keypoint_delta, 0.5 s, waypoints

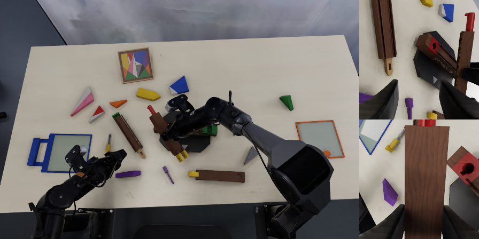R -44 771 260, -65 76 -5, 60 55 58, 34. L -195 739 175, 41 67 63, 68 -68 28, 39. Camera 907, -1 93 37, 100 1 0

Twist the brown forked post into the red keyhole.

R428517424497485490449452452 L500500500497504499503497502
